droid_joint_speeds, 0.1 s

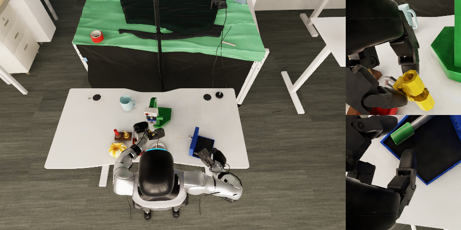R joints 17 -66 33 -5 31 12 -42, 201 -262 34, 27 46 -84, 86 -51 0, 33, tips 2 61 132, 1 104 127, -44 44 62. L joints -39 18 -52 25 29 52 0, 355 88 52, -1 0 -100, -100 1 1, 17, tips 17 -70 128, 17 -90 131, -33 -36 59. Camera -162 -46 1157, 50 -2 -86, -5 -100 0

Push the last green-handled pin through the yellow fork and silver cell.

[-0.10, 0.12, 0.06, 0.13, -0.07, 0.02, 0.00, 0.61, 0.000, 0.000, 0.000, 0.000, 0.000, 0.000, 0.000, 0.000, 0.000, 0.34, 0.23, 0.42, -0.66, -0.30, -0.19, -0.08, 1.00, 0.000, 0.000, 0.000, 0.000, 0.000, 0.000, 0.000, 0.000, 0.000]
